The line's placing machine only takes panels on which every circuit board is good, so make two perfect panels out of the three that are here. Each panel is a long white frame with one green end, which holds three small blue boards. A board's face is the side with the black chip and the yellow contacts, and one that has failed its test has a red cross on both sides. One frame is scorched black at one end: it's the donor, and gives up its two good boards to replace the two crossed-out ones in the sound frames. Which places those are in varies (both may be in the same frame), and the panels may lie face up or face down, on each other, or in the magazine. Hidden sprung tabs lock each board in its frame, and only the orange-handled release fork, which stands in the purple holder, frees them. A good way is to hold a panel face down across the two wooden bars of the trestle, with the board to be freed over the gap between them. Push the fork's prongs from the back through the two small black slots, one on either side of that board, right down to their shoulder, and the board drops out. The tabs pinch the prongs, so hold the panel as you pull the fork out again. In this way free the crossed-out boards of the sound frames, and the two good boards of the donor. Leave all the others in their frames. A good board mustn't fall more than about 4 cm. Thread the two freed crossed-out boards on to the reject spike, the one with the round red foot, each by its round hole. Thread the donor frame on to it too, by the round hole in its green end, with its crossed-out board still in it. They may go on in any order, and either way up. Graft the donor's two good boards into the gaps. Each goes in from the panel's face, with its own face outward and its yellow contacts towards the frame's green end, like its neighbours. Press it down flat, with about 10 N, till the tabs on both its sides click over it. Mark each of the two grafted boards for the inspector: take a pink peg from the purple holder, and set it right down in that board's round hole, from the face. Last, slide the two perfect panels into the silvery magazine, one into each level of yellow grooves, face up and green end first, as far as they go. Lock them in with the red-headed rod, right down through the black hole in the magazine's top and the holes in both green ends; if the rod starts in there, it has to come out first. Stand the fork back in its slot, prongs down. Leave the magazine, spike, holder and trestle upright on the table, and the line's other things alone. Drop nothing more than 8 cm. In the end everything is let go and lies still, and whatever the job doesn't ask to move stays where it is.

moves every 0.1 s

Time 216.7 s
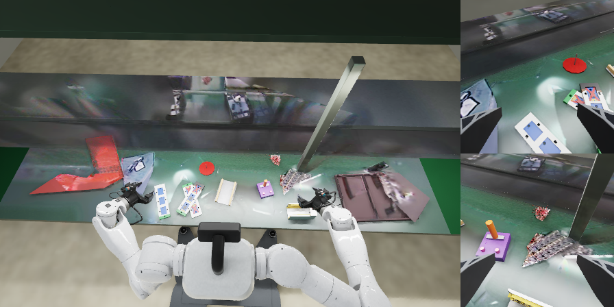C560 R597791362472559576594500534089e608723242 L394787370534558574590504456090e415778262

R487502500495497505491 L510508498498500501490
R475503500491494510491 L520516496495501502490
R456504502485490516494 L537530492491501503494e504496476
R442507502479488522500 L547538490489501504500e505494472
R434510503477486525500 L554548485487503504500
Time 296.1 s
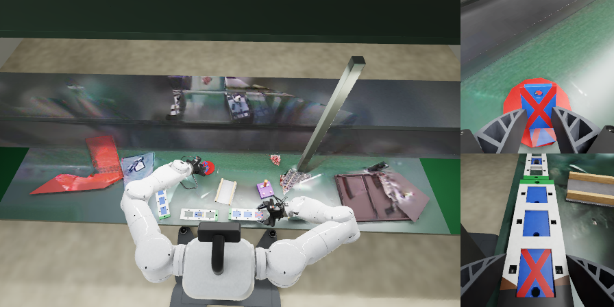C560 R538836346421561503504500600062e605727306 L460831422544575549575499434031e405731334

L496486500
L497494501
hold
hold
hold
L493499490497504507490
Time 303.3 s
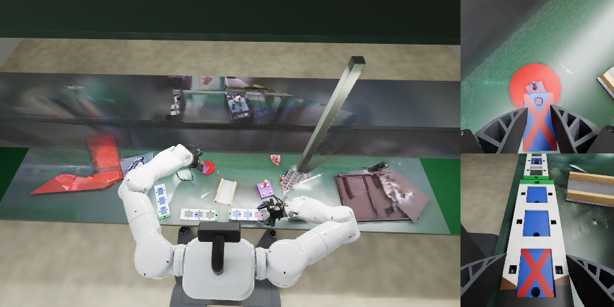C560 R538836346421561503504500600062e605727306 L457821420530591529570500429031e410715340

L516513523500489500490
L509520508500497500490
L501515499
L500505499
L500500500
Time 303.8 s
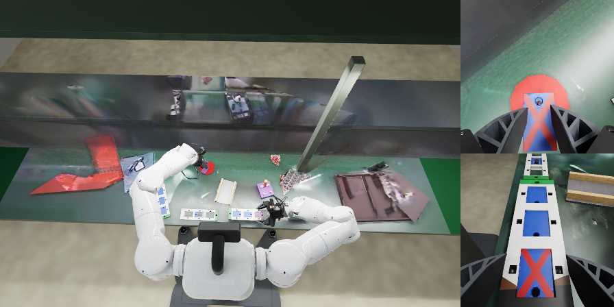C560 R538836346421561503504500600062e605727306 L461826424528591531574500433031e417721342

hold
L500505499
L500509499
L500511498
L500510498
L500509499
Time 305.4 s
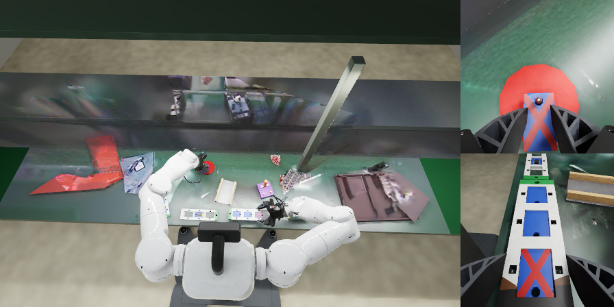C560 R538836346421561503504500600062e605727306 L461839424529591531575499433031e423731342

L500502499
hold
hold
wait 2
L499500499500500500514
L499500500500500500510
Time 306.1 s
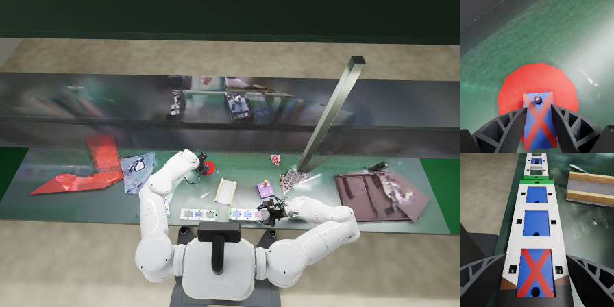C560 R538836346421561503504500600062e605727306 L461839423529591531574499433033e424731342

L499500501500500500506
hold
hold
hold
L501490500
L501479500
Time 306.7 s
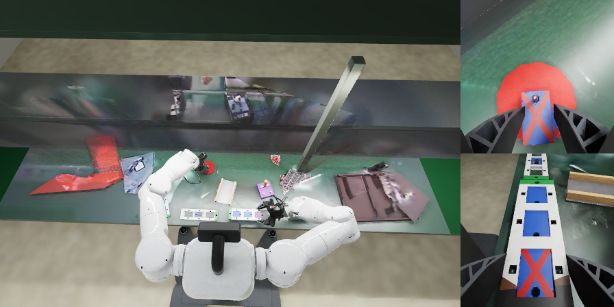C560 R538836346421561503504500600062e605727306 L461837423529591530574499433041e422729342

L500465503
L501459504
L516464500501502499500
L530470494502505499500
L547476486501508498491
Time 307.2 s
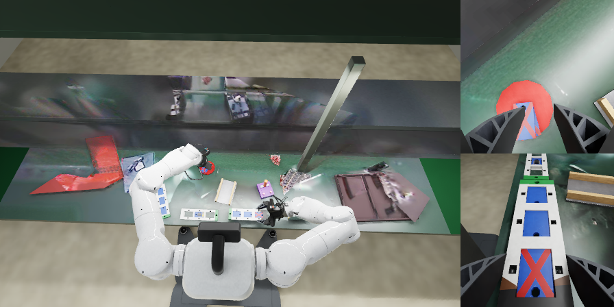C560 R538836346421561503504500600062e605727306 L469822420530591529571499429039e418719343

L556478483501510498492
L563479482502511498495
L565480480501511498500
L565483479501511498500
L565484479502512498500
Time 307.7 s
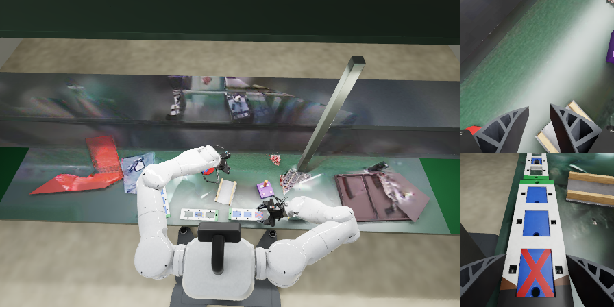C560 R538836346421561503504500600062e605727306 L496815411537589525558499419032e425714345

L565487478501512498500
L566487479501511499500
L566489479501511499500
L567491478501512498500
L564495478501512498500
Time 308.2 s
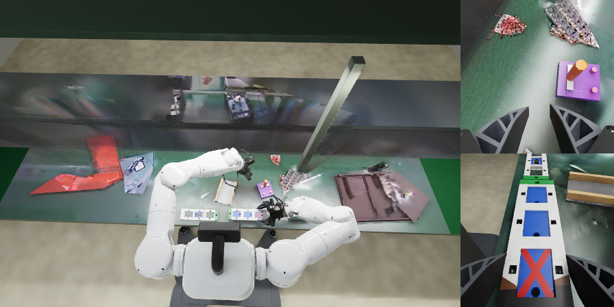C560 R538836346421561503504500600062e605727306 L529809400544588518540499408032e442714347

L562497478501511498500
L552503481501509499500
L543508484501507499500
L525514490500504499500
L511517495
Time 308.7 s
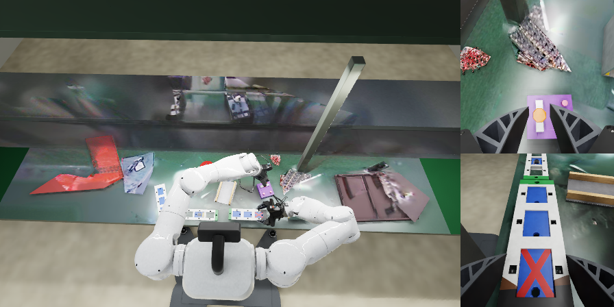C560 R538836346421561503504500600062e605727306 L552812392549586513526500404032e460719344

L501512499
L500504498
hold
hold
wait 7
L501508501
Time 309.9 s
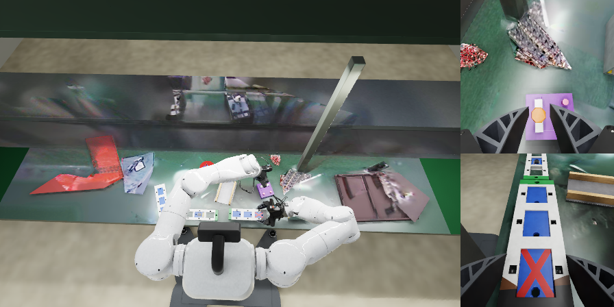C560 R538836346421561503504500600062e605727306 L552814392549586513527500404032e461722343

L501515501
L499524498
L500527497
L500524497
L500519496
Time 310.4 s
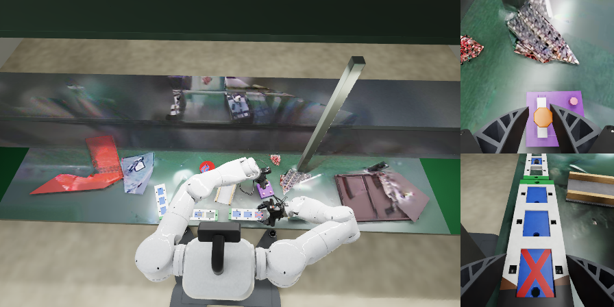C560 R538836346421561503504500600062e605727306 L552823392549586513527500404032e465728341

L500512497
L500508497
L500504497500501501475
L500503498500501501475
L500502498499501500487
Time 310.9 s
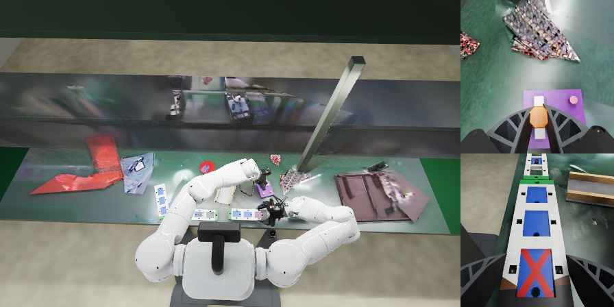C560 R538836346421561503504500600062e605727306 L552825392549586513526500403018e466730340

L499502499499500500490
L499502499500500501490
L500502499500500501490
L500502499
L499502499
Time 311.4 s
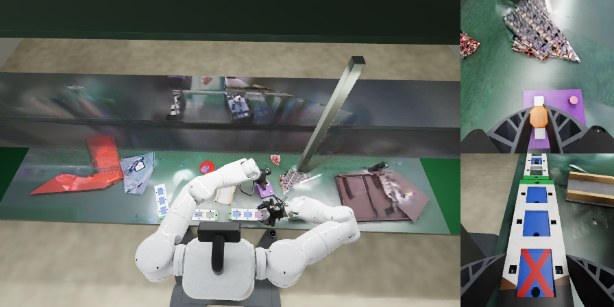C560 R538836346421561503504500600062e605727306 L553825392548587513526500404018e466730340

L499502498
L499502498
L499502498
L499502498
L499502498
L499502499
L499502499
L499502499
L500502499
L500502499
L499502499
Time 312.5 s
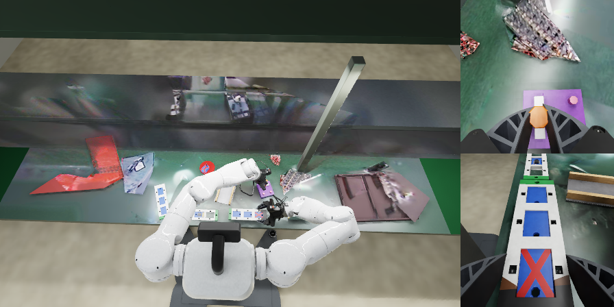C560 R538836346421561503504500600062e605727306 L553825392548587513526499404018e466730340

L499502499
L499502499
L500495499
L500489500
L501485502
L501483504
L497478502501498499490
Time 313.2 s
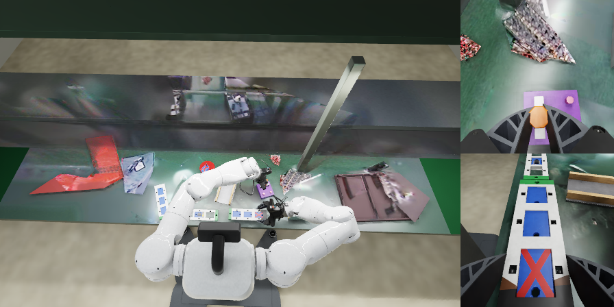C560 R538836346421561503504500600062e605727306 L552822391548587512526499403018e465727341

L493473501501496499490
R490497506500502500490 L475473496501488499490
R481494512500504500490 L460475491501480500490
R463488522500505501490 L444480484499475500490e427500504
R451486529500507501490 L438483481500471499490e427508497
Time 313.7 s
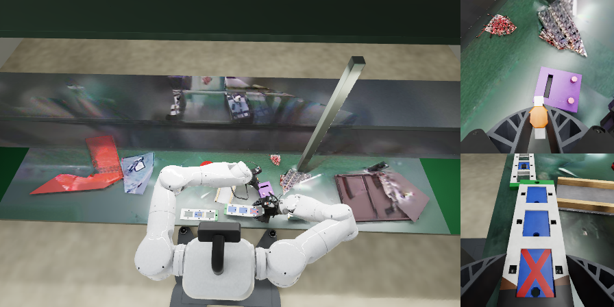C560 R532835351422562507510501599062e604727308 L537810388542587526551502414018e441720346

R442489533501508501490 L433492477499469498490
R442494533501508501490 L433498475499470499490
R449500526500506501490 L434505477499470500490
R458505521500505500490 L436510478499471500490
R476515513500504500490 L446514480499476500490
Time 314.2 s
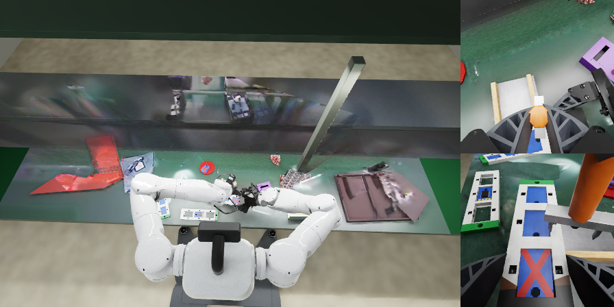C560 R506833367423561519525500597062e593732320 L500810377520586547591501459018e414726340

R487521506 L455516483499480500490
R497519501 L473517489499488500490
R497510501 L486517494499494500490
R498503502 L495510498
L497504501
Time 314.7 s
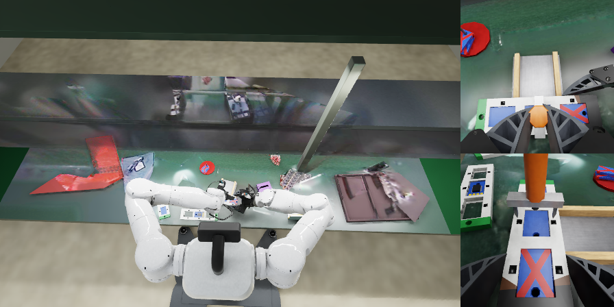C560 R503839368423561520525500597062e589737322 L490817373513587548596500474018e408730337

L499500502
L500500502
hold
hold
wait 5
L499503500
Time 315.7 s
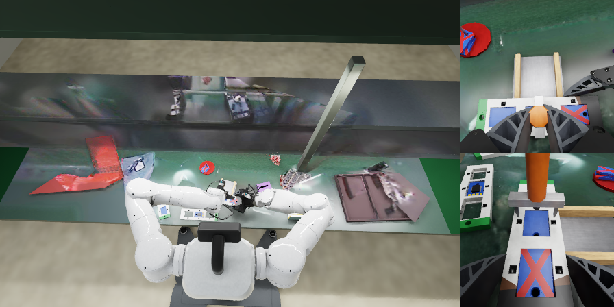C560 R503839368423561520526500597062e589737322 L490817373513587548597500474018e408730337

L498505500
L498506500
L498506500
L499506500
L500506499
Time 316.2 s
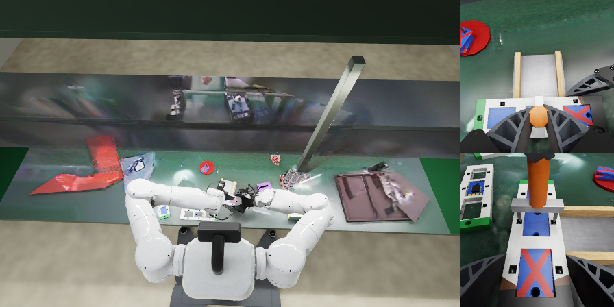C560 R503839368423561520526500597062e589737322 L490819374513587548597500474018e408731336

L500505499
L500505499
L500503499
L499503499
hold
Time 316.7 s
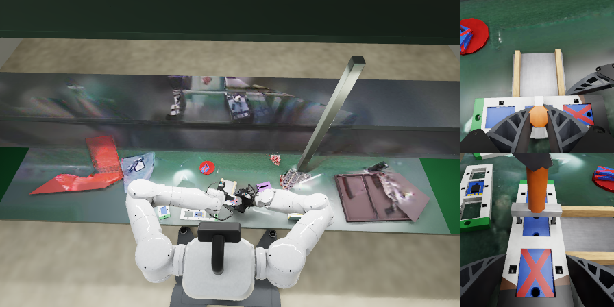C560 R503839368423561520526500597062e589737322 L490820374513587548597500474018e409731336

hold
L500505500
L500509500
L500511500
L499511499
L499507500
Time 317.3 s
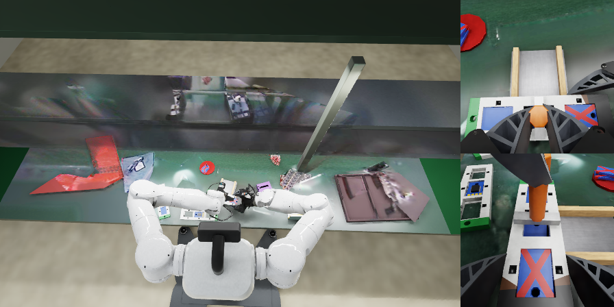C560 R503839368423561520526500597062e589737322 L490824374513587548597500474018e410733336

L499503501
L499498501
L499495501
L499489501
L500484501
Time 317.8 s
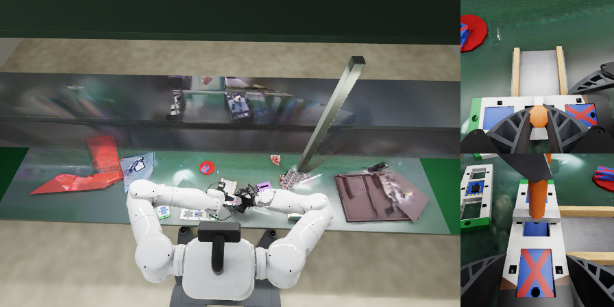C560 R503839368423561520526500597062e589737322 L490823374513587548597500474018e409732336

L500479501
L500477501
L500485502
L500493502
L499499501
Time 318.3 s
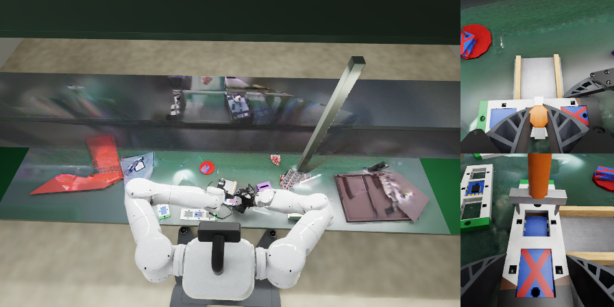C560 R503839368423561520526500597062e589736322 L490816374513587548597500474018e408729337

L499499501
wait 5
R501489500 L500489501
R502478501 L501479501
R518475512 L504461509
R533479522 L504449515501500499490
R543491527 L507475527502499497490
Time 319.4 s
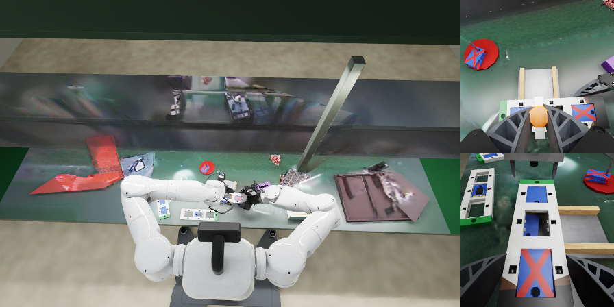C560 R513833371423562518525502597062e593732320 L491801378514587548597499474018e407723337

R541499526 L507510531502499498490
R525511518 L504535520
R511519511 L504542509
R499513504 L502534501
R498504505 L500525498
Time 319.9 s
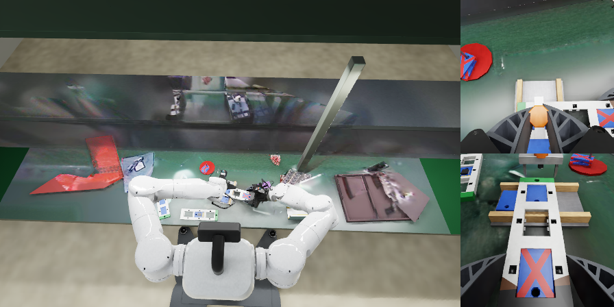C560 R522839376424562519525501597062e592735320 L493814386514586549597499475018e411728339

R498500504 L501512498
R499499503 L501506498
R499498503 L502501499
R499497503 L501501499
R498497503 L501501499
R498497503 L501501499
R499497503 L501501499
R499497503 L501501499
R498497503
R498497503
R499497503
R499497503
R498497503
R498497503 L503499498501500502490
R499497503 L506498496501500504490
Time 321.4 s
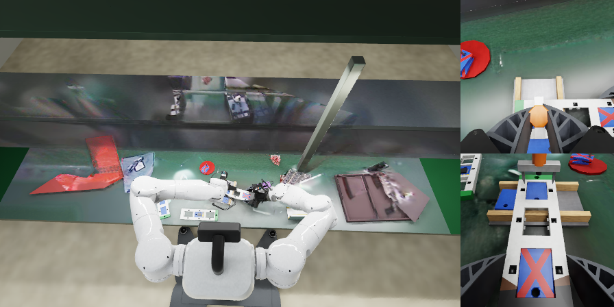C560 R522840376424562520525501597062e591736320 L493816385512586549597501475018e413729339

R499497503 L505498497500500503490
R498497503 L502499499
R498497503 L499498502
R499497503 L500498502
R499497503 L499498502
R498497503 L499498501
R498497503 L499498501
R499497503 L499498501
R499497503 L499498501
R498497503 L499498501
R498497503
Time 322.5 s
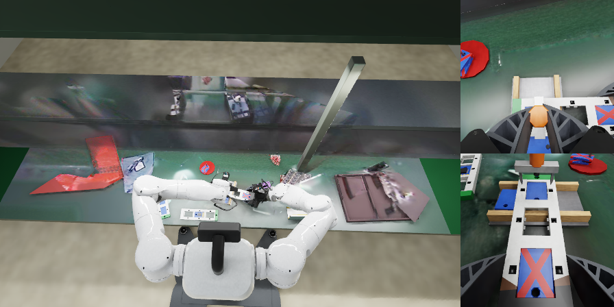C560 R522840376424562520525501597062e591736320 L495816385511586549597502475018e415729340

R499497503
R499497503
R498497503
R499497503 L500503501
R499497503 L500506501
R498497503 L500508500
R498497503 L500508498
R499497503 L500507498
R499497503 L501507499
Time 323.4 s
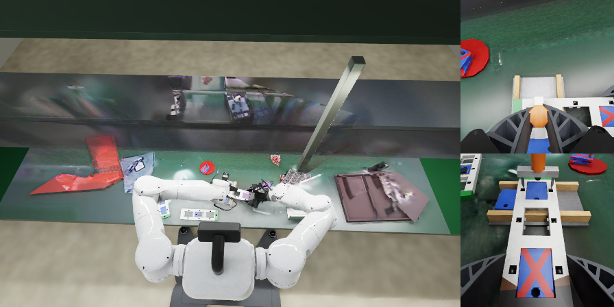C560 R522840376424562520525501597062e591736320 L494818385510586550597503475018e415730340

R499497503 L501507499
R498497503 L501507499
R498497503 L500505499
R499497503 L500504499
R499497502 L500502499
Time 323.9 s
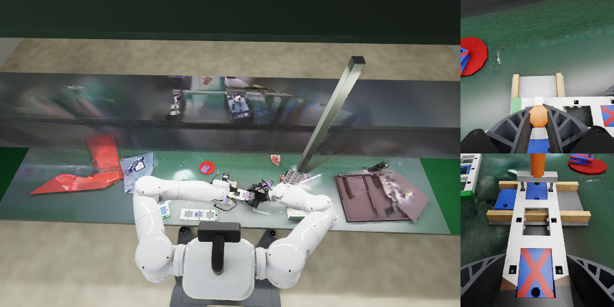C560 R522840376424562520526501597062e591736320 L494820385510586549597503475018e416731340

R499497502 L500502499
R498497503 L500502499
R498497503 L500502499
R499497502 L500502499
R499497502
R498497503
R498497503
R499497502
R499497502
R498497503
R498497503 L500504500
R499497502 L500508500
R499497502 L500511499
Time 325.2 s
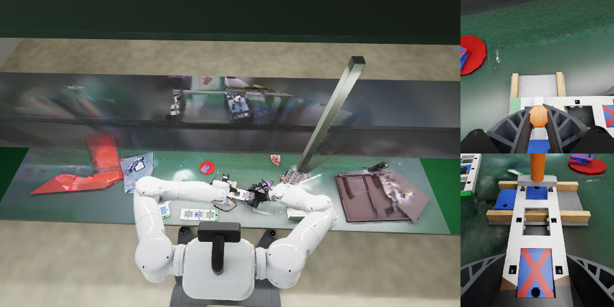C560 R522840376424562520526501597062e591736320 L494822385511586550597502475018e416732339

R498497502 L500511499
R498497502 L500507500
R498497502 L500503501
R498497502 L500499501
R498497502 L500497501
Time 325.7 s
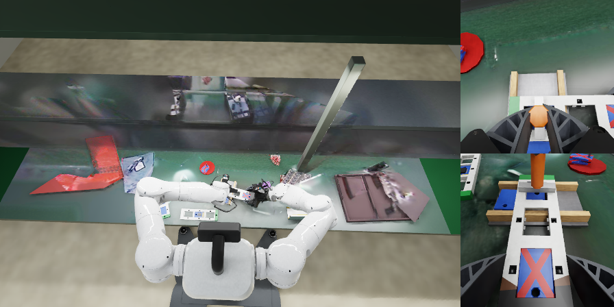C560 R522840376424562520526501597062e591736320 L494824385511586550597502475018e416733339

R499497502 L500494500
R499497502 L500492501
R499498502 L502487501
R500499502 L502483502
R501499502 L503479502
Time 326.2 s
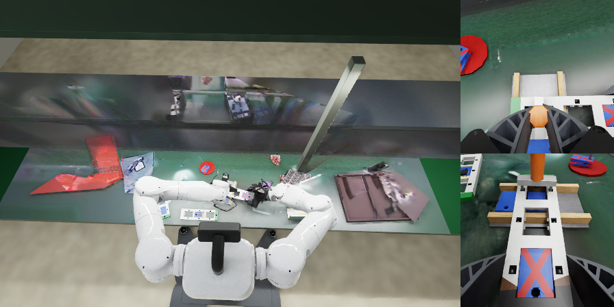C560 R522840376423561520525501597062e591736320 L494821385510587549597503475018e416731339

R501499502 L503478502
R500499502 L503485501
R500499502 L500493502
R500499502 L499498501
R500499502 L499498501
R500499502 L500498501
R500499502 L500498501
L500498501
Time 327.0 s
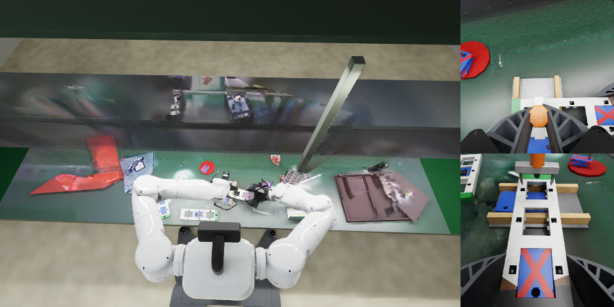C560 R522840376423561520526501597062e591736320 L494816385511586549597502475018e415729340

L500498501
L500498501
L500498501
hold
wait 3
L504491501500502500490
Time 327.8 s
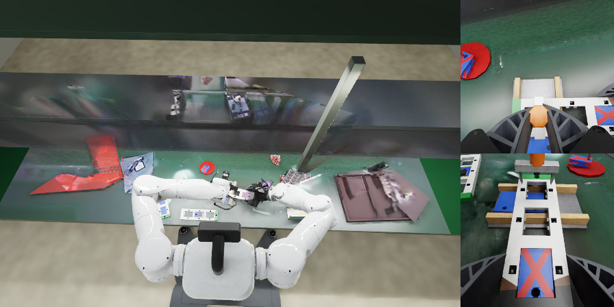C560 R522839377423561520526500597062e592735320 L495815385511587549597502475018e415728340

L508482501500504500490
R502488498 L526480505500513499490
R504475496 L542484506500521498490
R519471481 L555489510500527498490
R532473465 L561493510500530498490
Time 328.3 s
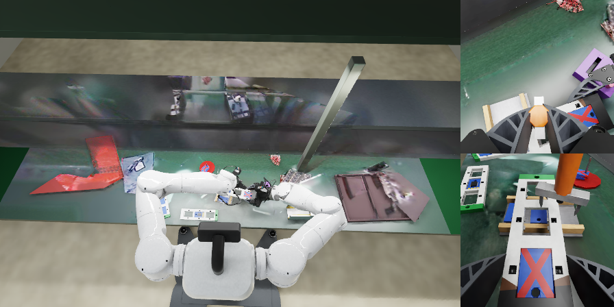C560 R526830372423561520525500597062e598729314 L514808387529587540582500443018e423724343

R545479453 L563497511500531498490
R548481448 L563502510500532499490
R545488451 L561506510500530499490
R539493457 L560509509500529499490
R528496470 L547515507500524499490
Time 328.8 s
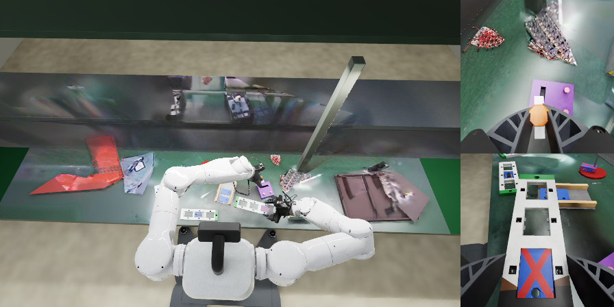C560 R546823351423561520525500597062e612720292 L543809390548586519542496409018e445722346

R519499479 L536519507501518500490
R508499490 L518522503501509501490
R502500495 L508521499
R499500498 L500514498
R499500498 L499506499
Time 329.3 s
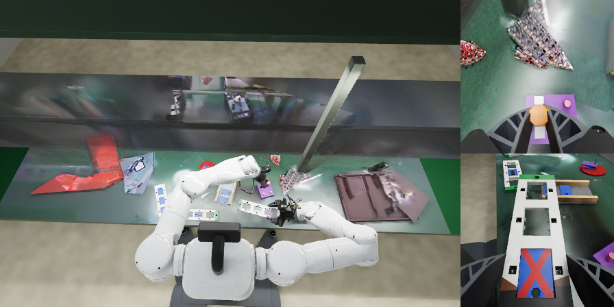C560 R551823346423561520526500597062e613720287 L552817392550586512528497404018e460726343

R500500498
R500500498
R500500498 L500502499
R500501498
R500501498
R499501498
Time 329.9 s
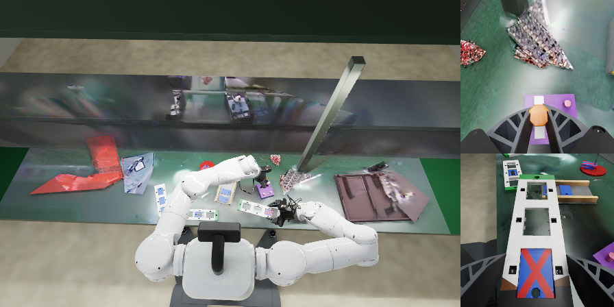C560 R551823346423561520526500597062e614719287 L552817392550586512527497404018e461726343

R499501498
R500501498
R500501498
R500501498
R500501498
R500501498 L499503499499501500490
L499505499
L499506500
L500506499
L500506500
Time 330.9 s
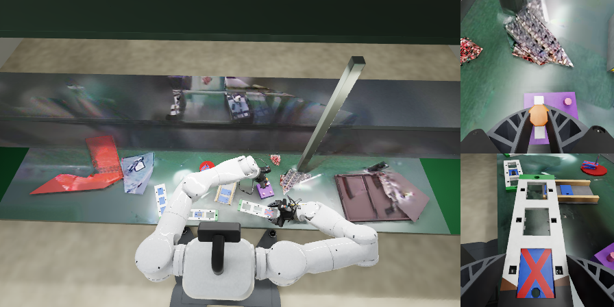C560 R551823346423561520526500597062e614720287 L552820391550586511527496404018e461728342

L500507500
L500509500
L500511499
L500511499
L500510499
